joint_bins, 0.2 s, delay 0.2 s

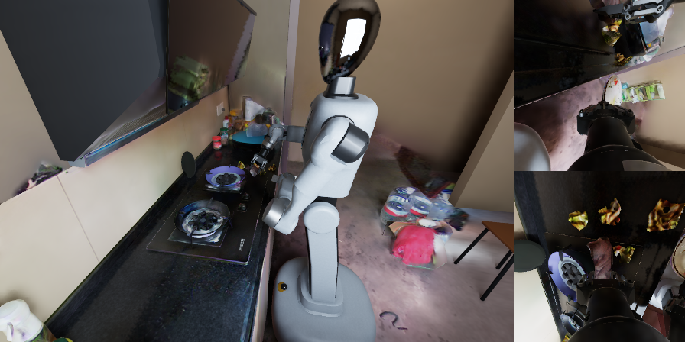R joints -94 46 51 113 151 -10 67, 364 -371 45, 42 29 -86, -89 -5 -45, 46. L joints 41 -89 63 -81 -101 8 -24, 141 -382 -41, -2 -81 -58, -32 -55 77, 4. Camera 147 849 728, 14 -87 -48, -99 -16 0

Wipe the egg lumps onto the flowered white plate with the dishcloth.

127 130 129 131 125 133 128 2 128 128 128 129 128 128 129 0
